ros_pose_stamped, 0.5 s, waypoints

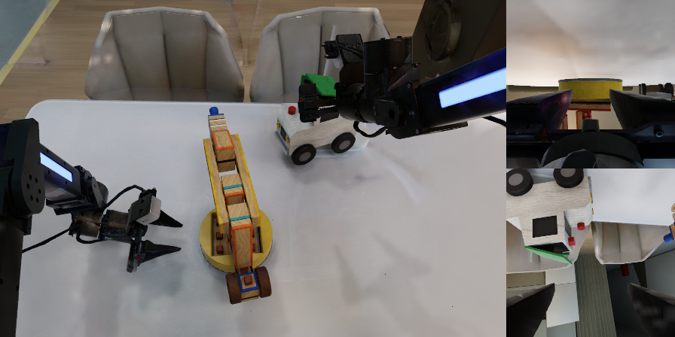R 520 -160 264, 80 23 -56, -19 97 12, 79. L 407 140 26, -5 -90 -43, 100 -6 1, 51. Camera 5 27 702, 64 -7 -76, -11 -99 0
right_pose: {position: {x: 0.5197, y: -0.1601, z: 0.2645}, orientation: {x: -0.055, y: 0.881, z: 0.100, w: 0.460}}
right_gripper: {position: 0.0787}
left_pose: {position: {x: 0.4072, y: 0.1395, z: 0.0262}, orientation: {x: 0.618, y: 0.579, z: -0.385, w: 0.367}}
left_gripper: {position: 0.0506}

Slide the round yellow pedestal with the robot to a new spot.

right_pose: {position: {x: 0.5446, y: -0.1681, z: 0.2775}, orientation: {x: -0.106, y: 0.859, z: 0.063, w: 0.498}}
right_gripper: {position: 0.0784}
left_pose: {position: {x: 0.4053, y: 0.1224, z: 0.0217}, orientation: {x: 0.613, y: 0.583, z: -0.388, w: 0.365}}
left_gripper: {position: 0.0517}
